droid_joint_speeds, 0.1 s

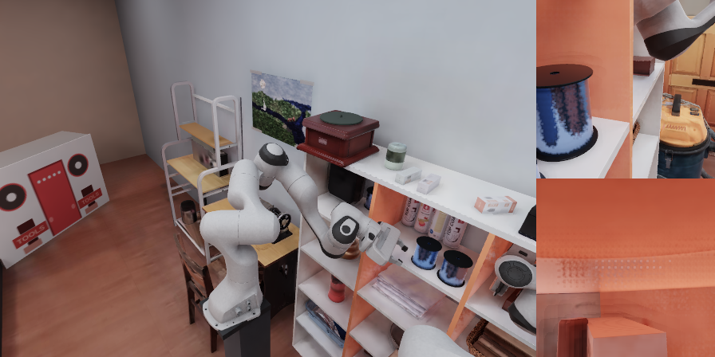R joints -60 72 70 -105 -144 152 43, 723 -268 92, 85 13 -51, 52 -4 85, 56. L joints -128 -73 110 -143 16 196 117, 483 -5 89, 29 -88 -37, -95 -31 0, 77. Camera -411 -365 842, 54 70 -47, 79 -61 0

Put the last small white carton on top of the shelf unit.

[0.16, 0.01, -0.11, 0.22, 0.33, 0.14, -0.25, 0.27, 0.00, 0.00, 0.00, 0.00, 0.00, 0.00, 0.00, 0.00]
